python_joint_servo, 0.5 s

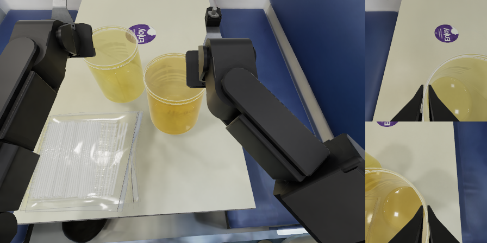R joints -59 20 53 -73 -45 -38 70, 641 -163 201, 58 1 -82, 0 -100 -1, 6. L joints 61 4 -12 36 8 10 -48, 757 130 200, 75 0 -66, 0 -100 0, 7. Camera 325 -78 547, 49 -6 -87, -7 -100 4
right.servo_j([-1.025, 0.352, 0.932, -1.275, -0.786, -0.669, 1.219])
right.gripper.move(0.006)
left.servo_j([1.071, 0.065, -0.218, 0.622, 0.133, 0.183, -0.839])
left.gripper.move(0.007)

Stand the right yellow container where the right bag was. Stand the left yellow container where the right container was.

right.servo_j([-0.895, 0.518, 0.927, -1.604, -0.767, -0.742, 1.267])
right.gripper.move(0.000)
left.servo_j([1.109, 0.146, -0.319, 0.529, 0.222, 0.144, -0.759])
left.gripper.move(0.000)
